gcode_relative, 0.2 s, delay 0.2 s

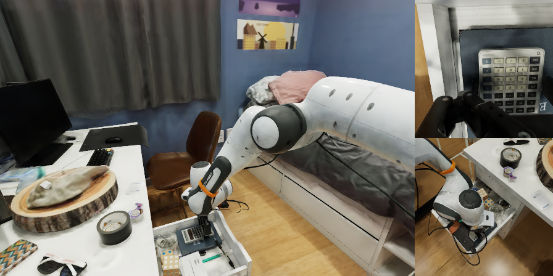R 631 184 -209, 0 0 -100, -100 9 0, 75. Camera -15 442 526, 85 -38 -37, -42 -91 -3

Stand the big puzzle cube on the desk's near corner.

G91 G1 X-0.4 Y0.4 Z24.7 A0.0 B0.0 C0.0 S85.8
